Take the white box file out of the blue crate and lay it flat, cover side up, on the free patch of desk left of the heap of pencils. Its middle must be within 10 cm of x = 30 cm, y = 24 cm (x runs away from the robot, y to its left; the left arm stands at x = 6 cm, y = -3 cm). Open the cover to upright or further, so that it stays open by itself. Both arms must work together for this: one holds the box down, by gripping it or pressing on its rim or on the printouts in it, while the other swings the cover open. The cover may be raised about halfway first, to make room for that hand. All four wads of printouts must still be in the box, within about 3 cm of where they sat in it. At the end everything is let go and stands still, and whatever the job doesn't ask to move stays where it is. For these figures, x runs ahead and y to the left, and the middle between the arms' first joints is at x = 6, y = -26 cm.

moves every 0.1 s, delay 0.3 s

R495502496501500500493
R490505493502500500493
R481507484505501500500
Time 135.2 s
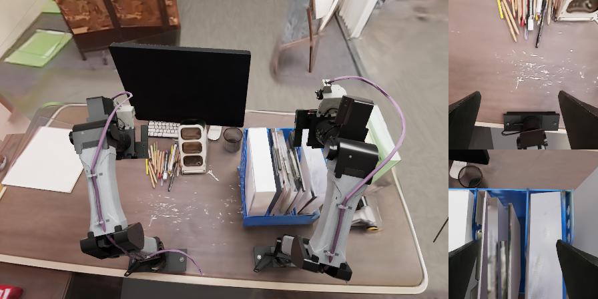C558 R559641356493556583600502507087 L424668352500588548600498504087

R473507477508502500500
R479504478507503501500
R482505478507506501500
R481510480507507501500
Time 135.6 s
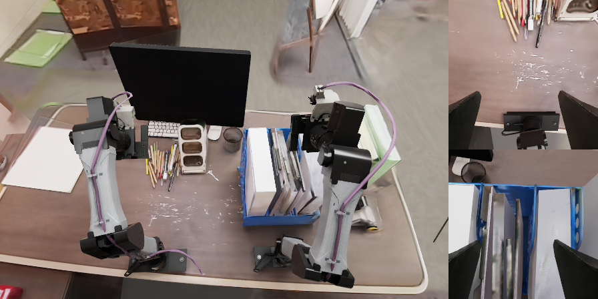C558 R552645353490554584599501511080 L424668352500588548600498504087

R487510485504507501500
R493507485505509501500
R491505486507509501500
R487508484507508502500
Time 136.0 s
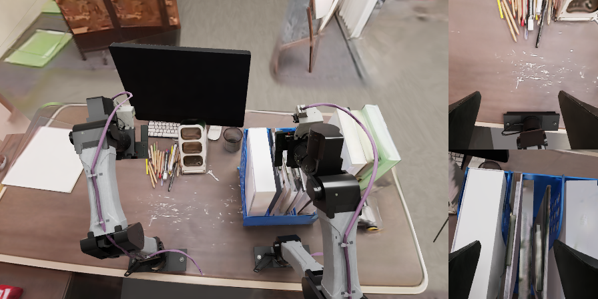C558 R543648344488548587599500513080 L424668352500588548600498504087

R491507486507511502500
R494505487507513502500
R496504488508514502500
R499504490508514503500
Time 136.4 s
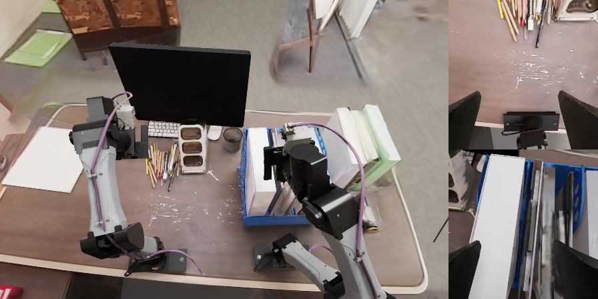C558 R535651338486544589599499516080 L424668352500588548600498504087

R501500493509514504500
R503498495509513504500
R502497498508512505500
R500498499507510504500
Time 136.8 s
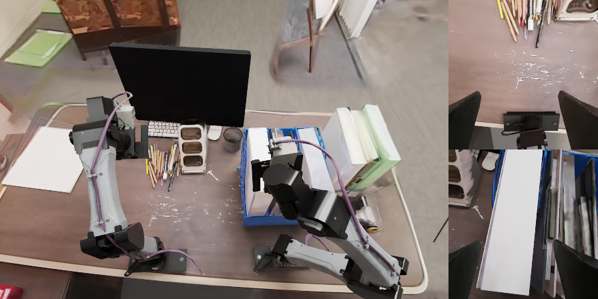C558 R529655332488541591599497515080 L424668352500588548600498504087

R498498499506508504500
R497498499506507504500
R498497500506506504500
R497496500506505505500
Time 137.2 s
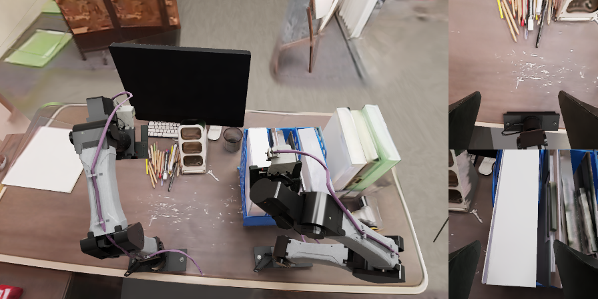C558 R528656330492537593599497510080 L424668352500588548600498504087

R498496499505505504500
R499496500504504503500
R498494502504504505500
R501492502504503505500
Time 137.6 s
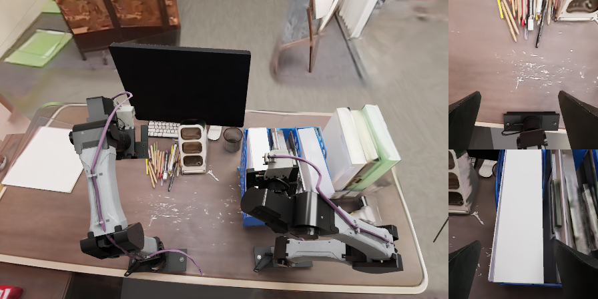C558 R527657329494535594600496508080 L424668352500588548600498504087

R502492502504503504500
R502493501504502503500
R502493501504502502500
R502494501503502502500
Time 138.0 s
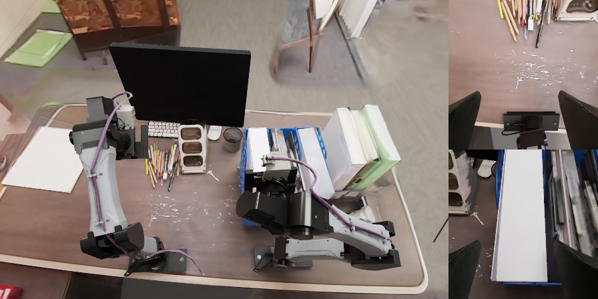C558 R526657329495534594600498506080 L424668352500588548600498504087

R502495501
R501496501
R500498500
hold
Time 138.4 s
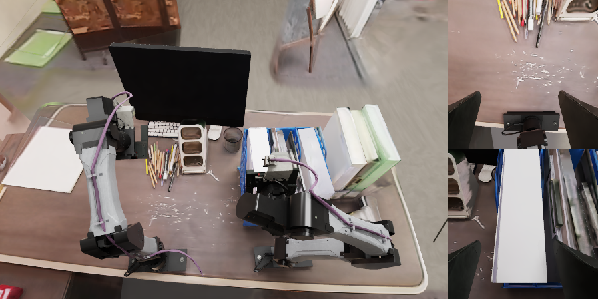C558 R527656329496532595600500504080 L424668352500588548600498504087

hold
hold
hold
hold
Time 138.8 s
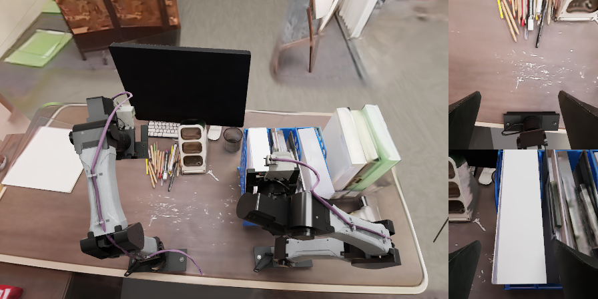C558 R527656329496531595600501503080 L424668352500588548600498504087

R499504499
R498508498
R498514498
R498520498
R500524499
R501524500
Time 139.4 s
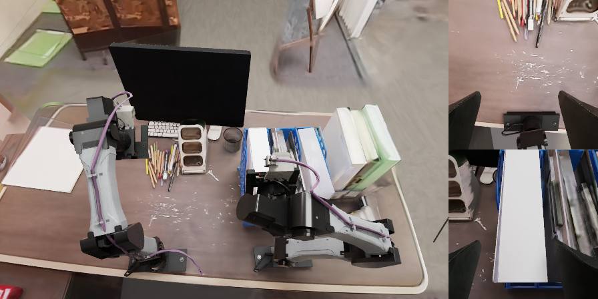C558 R526656329496531595600501504080 L424668352500588548600498504087

R501526500
R501529500
R501531502502500499500
R500532503504500499500
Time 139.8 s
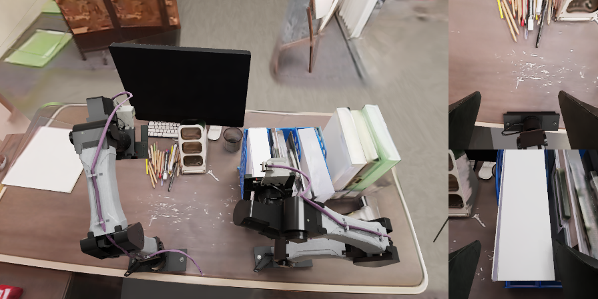C558 R526663328496531595600501504080 L424668352500588548600498504087

R503523503503500497500
R503520504505500495500
R502519506507500496500
R504520506507500494500
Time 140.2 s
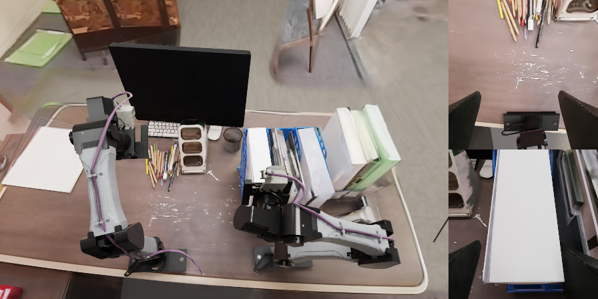C558 R525672329496528596600504504080 L424668352500588548600498504087

R506518505507500492500
R505516505506500492500
R505515505506500491500
R506513503504500491500
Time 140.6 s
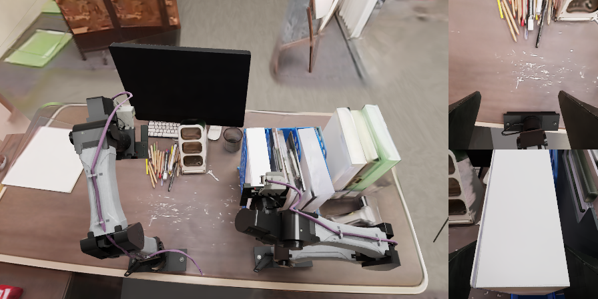C558 R524675331494520598600508504080 L424668352500588548600498504087

R506515503504500490500
R504514503506500492500
R504515503506500492500
R505515502505500489500
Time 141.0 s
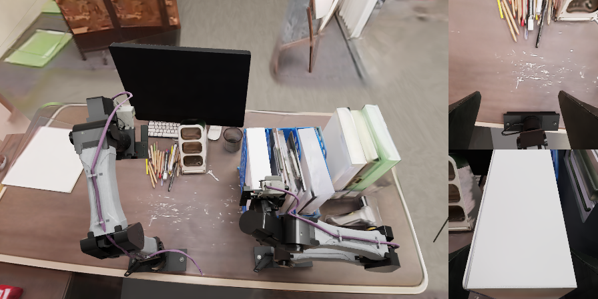C558 R524677332495512599600507504080 L424668352500588548600498504087

R505514501503499487500
R505512501501499487500
R502510500499499490500
R500508500499499493500
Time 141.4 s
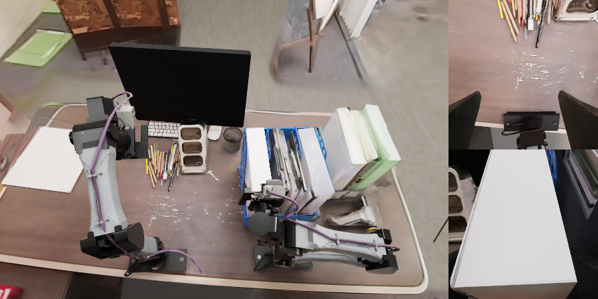C558 R524679333497505600600509503080 L424668352500588548600498504087

R499507500499499496500
R499506500
R498506500
R498504500
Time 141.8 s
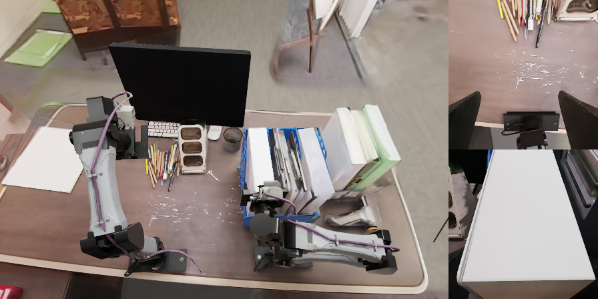C558 R525680333497505600600502503080 L424668352500588548600498504087

R499503500
R499502500
hold
hold
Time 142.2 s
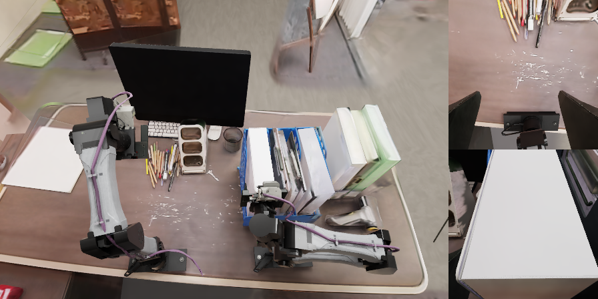C558 R525681333496505600600500504080 L424668352500588548600498504087

hold
R503500500500500500460 L493499500501497500500
R506500500500500500460 L485498501502495500500
R504500500500499501460 L471497500503490500500
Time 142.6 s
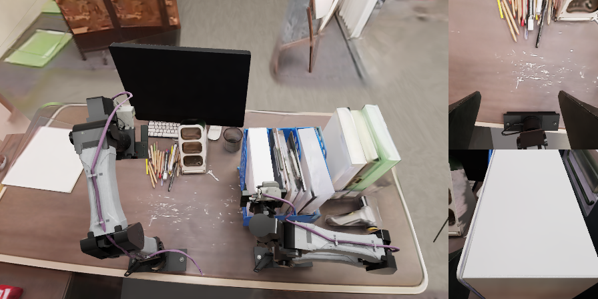C558 R525681333496505600600500504080 L424668352500588548600498504087

R502500500500499501460 L461495501505487500500
R501500500500499500460 L464495501505488500500
L465494499506489500500
L463493498506489500500
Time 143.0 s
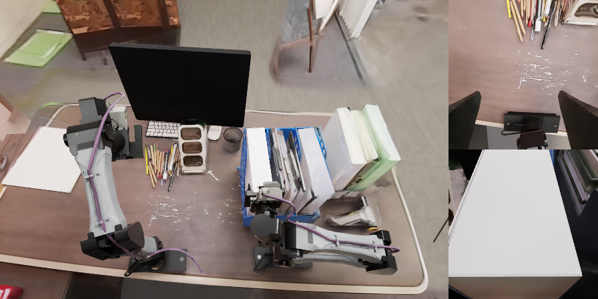C558 R526681333496505600600500504062 L415667351494587549599499515087

L460493496506488501500
L460492494507488501500
L460491492507489502500
L460491490507489502500
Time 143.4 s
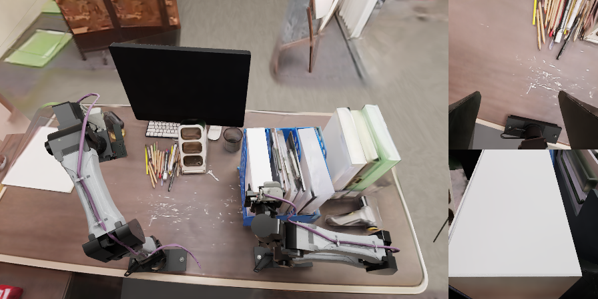C558 R526681333496505600600500504062 L404666349485585551595499530087

L474492494505494501500
R501495501 L475492493505494501500
R501491501 L471490490506492502500
R501486500 L463488485507489504500
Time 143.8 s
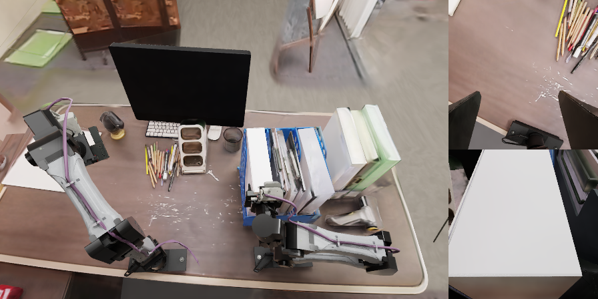C558 R526681333495505600600500505062 L389665344474582551588499547087

R501486500 L473489490506493503500
R501475500 L475489488505494503500
R501464501 L472488485506493504500
R500454501501501504490 L465486480506490505500
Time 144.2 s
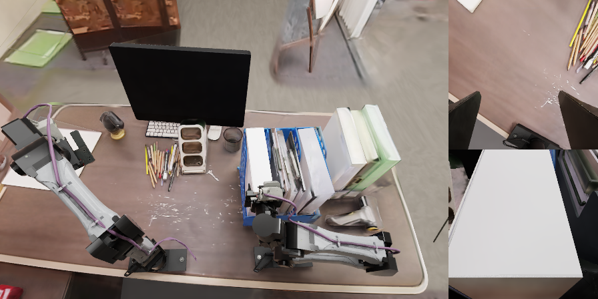C558 R526681333494506600600498506062 L379664338466580550581498558087

R501457500502501505490 L475488486505494504500
R502455500502501505490 L477488485505494504500
R503452500502501506490 L474488481505493505500
R503444500502501506490 L469486474505490506500
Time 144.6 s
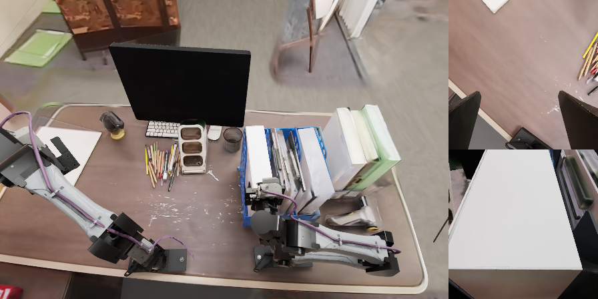C558 R526675333495507600600495506062 L369663331458578547574498568087

R503452499502501506490 L478488482504494505500
R504451499502501507490 L479488481504494505500
R505448499503502507490 L477487478504494506500
R505443500503502507490 L474487473504492506500
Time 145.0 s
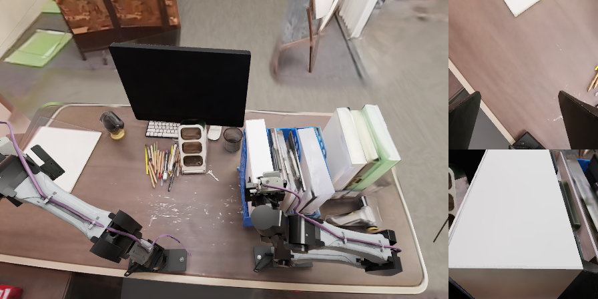C558 R525666333494508600600494506062 L361661323450575544565499576087

R506439499503503507490 L479488479504494506500
R507437499503503508490 L484488484503496505500
R508443499503503509490 L489490490503498504500
R509444499504503508490 L493491495502500503500
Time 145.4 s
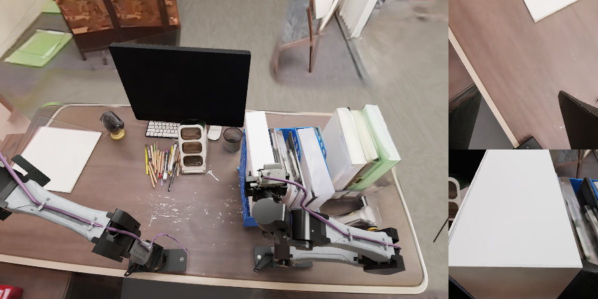C558 R525656333493508599599493507062 L354660314443572539556499583087

R509444499504503508490 L496491500502502503500
R509446499503503507490 L497491502502503503500
R510450498503503508490 L497492502502502503500
R510455498503504509490 L498492501502502503500
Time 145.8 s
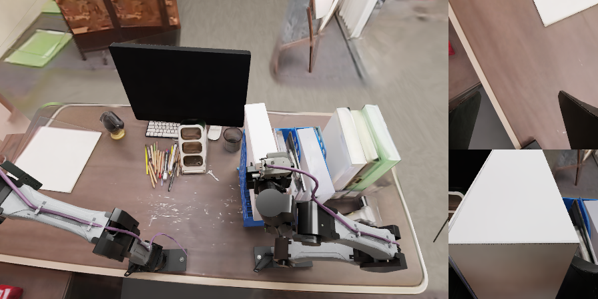C558 R524644334493507600600493507062 L352659311441571538553499585087

R511459498504504509490 L498492501501502503500
R511463498504504509490 L498493501501502503500
R513467498503504508490 L498495501
R513470498503504509490
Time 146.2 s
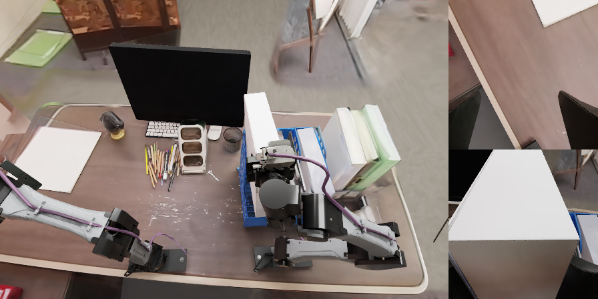C558 R523632334492506600599492508062 L352659311440570539553499584087

R513473498503504509490
R513474498503504509490
R513473498503505509490
R513472498503505510490
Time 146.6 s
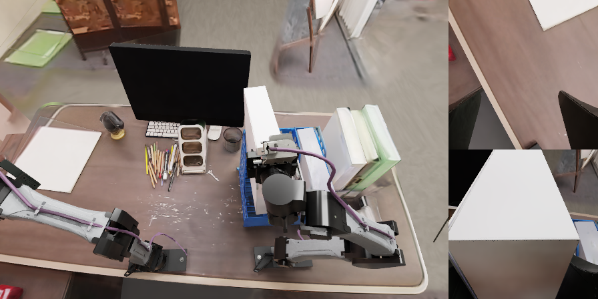C558 R523628334492506600599491508062 L352658311440569540555499584087

R513474498502505510490
R514477497502505509490
R514481497502504510490
R514482498503505510490
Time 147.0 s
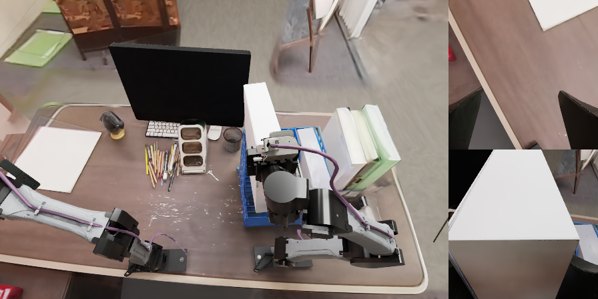C558 R523624334492505600599491508062 L352657311440569540555499584087

R515483498503505510490
R514483498503505510490
R513485498502505509490
R511487498502504508490
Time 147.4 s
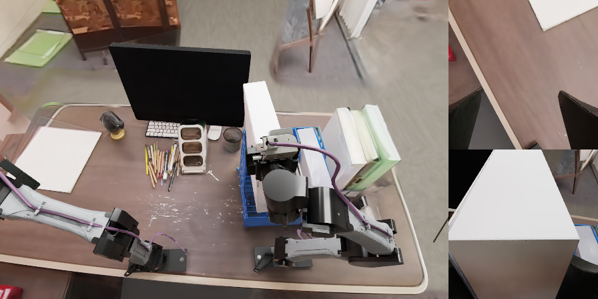C558 R522623334492505600599491509062 L352657311440569540555499584087

R509490499501503506490
R506496499501502504490
R502498500
hold
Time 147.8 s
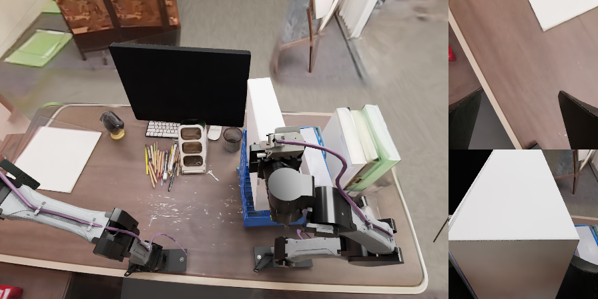C558 R525620334495503600600496505062 L352657311440569540555499584087

R497502500
R497503500
R497502500
R497503500
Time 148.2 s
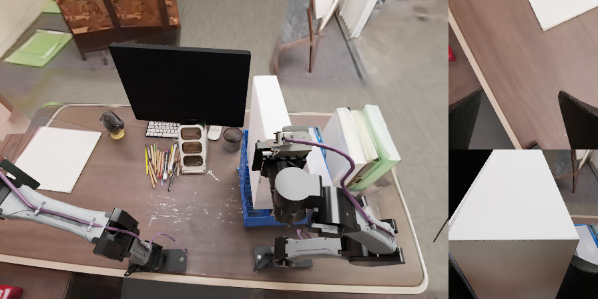C558 R526619334496502600600499504062 L352657311440569540555499584087

R497502500
R497502500
R497502500
R497502500
R498502500
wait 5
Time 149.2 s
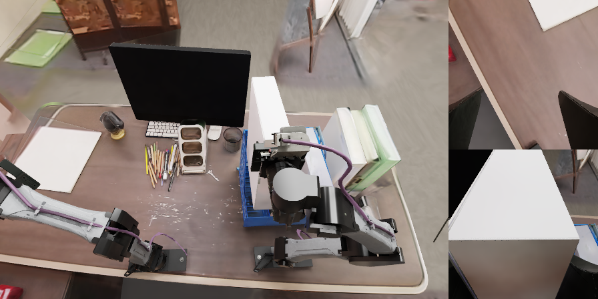C558 R525620333496503600600498504062 L352657311440569540555499584087

R500490501
R500481501501501500490
R503462501502502501490
R503450502502503501490
R504446502502504499490
R504449502503504500490
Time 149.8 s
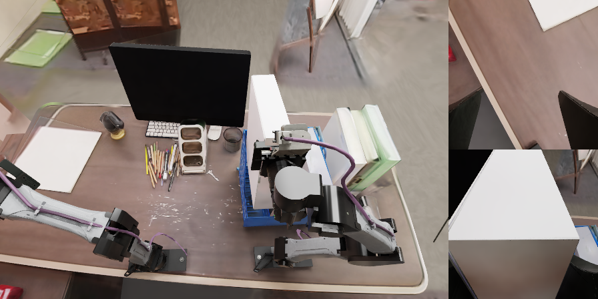C558 R525615334495502600600500505062 L352657311440569540555499584087

R495457502503502500490
R484464502503500498490
R473479500502496497490
R465492499501493495490
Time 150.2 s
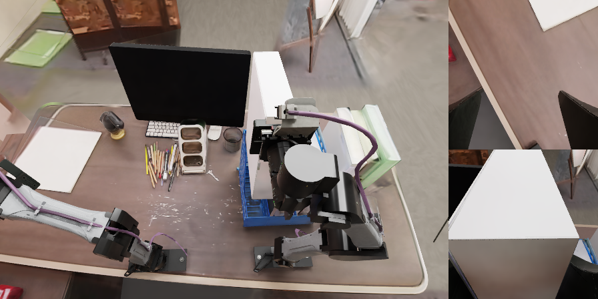C558 R522598334499499600600500501062 L352657311440569540555499584087

R468499500500493495490
R465504504500490498490
R463508507500487500490
R461509508499485502490
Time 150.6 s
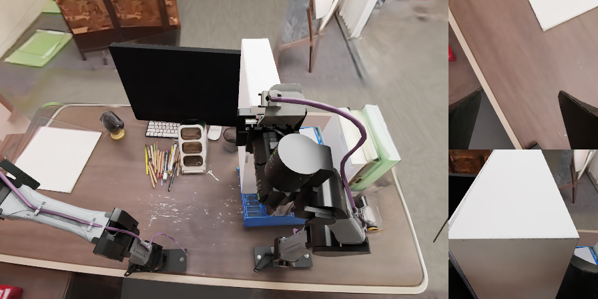C558 R513594334497498600600498503062 L352657311440569540555499584087

R458515514499483502490
R456519518498481501490
R458519519498480501490
R462515517498479503490
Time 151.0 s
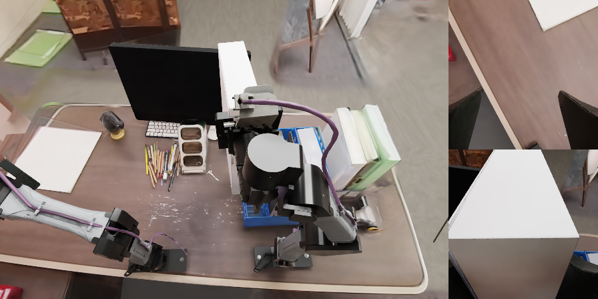C558 R503598336487500599599496513062 L352657311440569540555499584087

R465513517498479505490
R469511515498479505490
R471510512499480505490
R470509508500481505490
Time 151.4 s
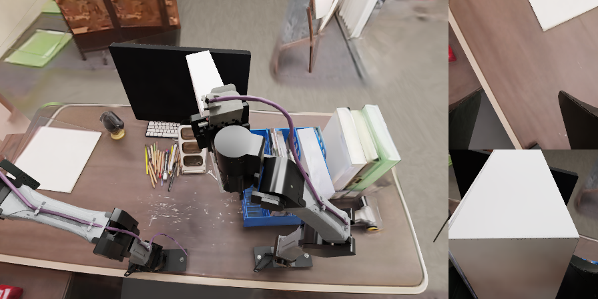C558 R488608344470505595595494530062 L351657311440569540555499584087

R470508506500482505490
R481501502501487505490
R482499501501489506490
R478501502502489506490
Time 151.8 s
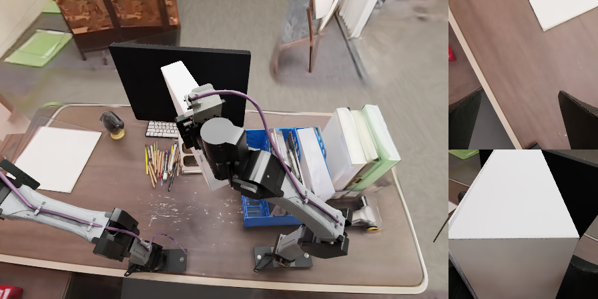C558 R476618350455510588589495546062 L351657311440569540555499584087

R473507504502489505490
R480504502501491504490
R477506501501491503490
R474506501502492504490
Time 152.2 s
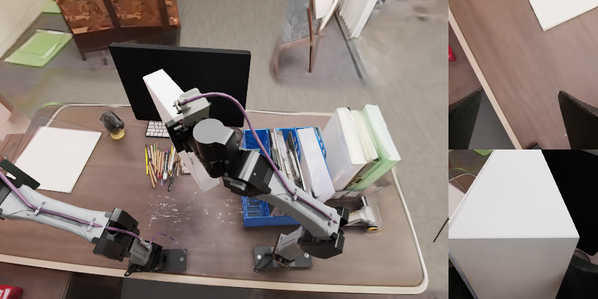C558 R468623350445509583583497556062 L351657311440569540555499584087

R468508501502491504490
R476506499501492503490
R474507497501492502490
R471505495502492504490
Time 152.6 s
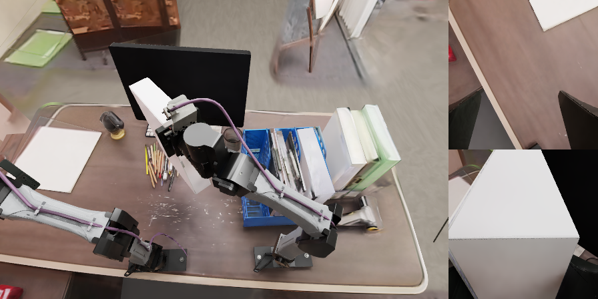C558 R459630351439510579579498562062 L351657311440569540555499584087

R466505493503491505490
R474502493502492504490
R474506492502492503490
R471505492502491504490
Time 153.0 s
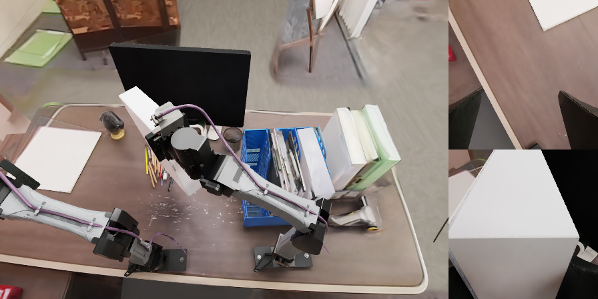C558 R450637351434511575575498566062 L351657311440569540555499584087

R467505492503491505490
R475501493502492504490
R474504491502492503490
R471504490503492504490
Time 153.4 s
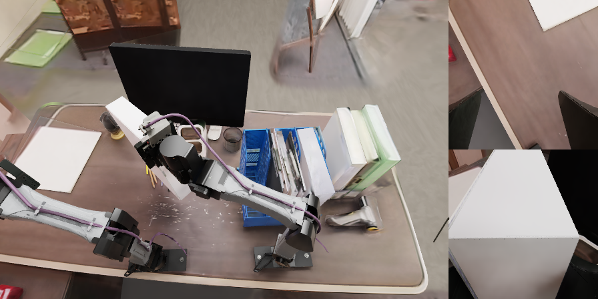C558 R440645350429511570570498571062 L351657311440569540555499584087

R467505491503491505490
R475501492503493504490
R475504491502492504490
R472503490503492505490
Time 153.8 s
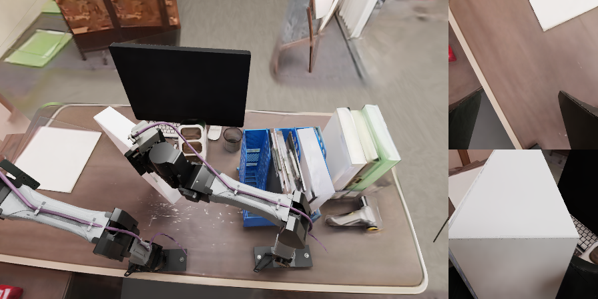C558 R430652347425511565565499576062 L351657311440569540555499584087

R468504490503491506490
R475500490503493504490
R475503489503492504490
R472503490503492505490
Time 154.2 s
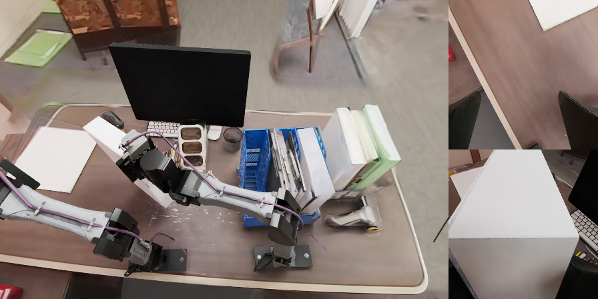C558 R421660345421511560560500580062 L351657311440569540555499584087

R468504490504491506490
R478498492503493505490
R482502494503494505490
R484504496504495506490
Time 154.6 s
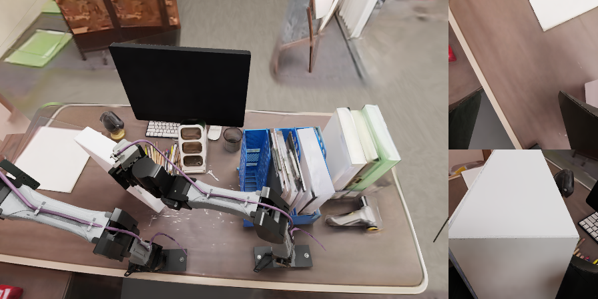C558 R413668343417511555555500583062 L351657311440569540555499584087

R487504498503496505490
R491511498502496502490
R494516498501497501490
R498522495502497502490
